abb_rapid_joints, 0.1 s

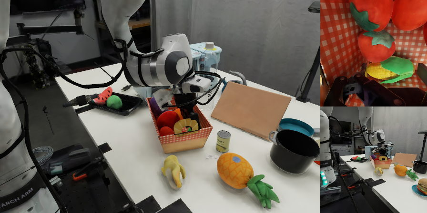R joints 10 20 -8 -135 -26 159 49, 524 5 31, 10 -20 -98, 38 91 -15, 88. Camera 104 -456 497, 46 74 -50, 84 -55 -4
MoveAbsJ [9.9,20.2,-7.6,-135.3,-25.6,158.8,49.0], vmax, fine, tool0;
g_MoveTo 88.4;

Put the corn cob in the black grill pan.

MoveAbsJ [11.4,22.0,-8.9,-134.3,-26.8,159.7,52.0], vmax, fine, tool0;
